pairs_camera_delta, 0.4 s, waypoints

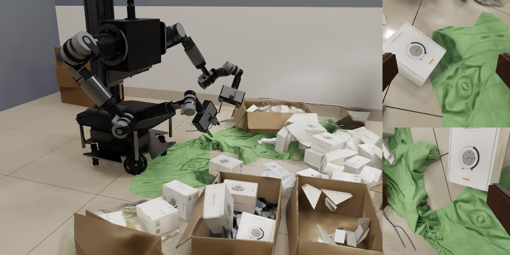R 124 11 1859, 44 56 70, -47 81 -35, 74. L 204 -85 2037, -33 86 -40, -94 -34 5, 74. Base. Camera 947, 0 -94 -34

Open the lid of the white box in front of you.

R: position x=+0 y=+0 z=+0 rotation rx=+0.1 ry=+0.0 rz=+0.0 | L: position x=+0 y=+0 z=+0 | base forward=+20 left=+1 turn_left=-0.3
